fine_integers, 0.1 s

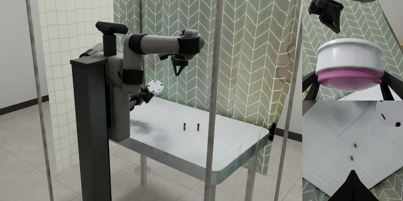R 327 -136 351, -2 14 -99, 64 76 10, 0. L 329 11 233, -19 -86 47, -90 -4 -44, 79. Camera -1063 -1126 824, 72 60 -34, 64 -77 0
32697,-13556,35096,-10496,-28880,-1965,0,32869,1123,23272,5062,-11381,16573,7880

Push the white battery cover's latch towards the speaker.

32717,-13607,34981,-10581,-28786,-2018,0,32464,720,24911,5233,-9353,17142,6695
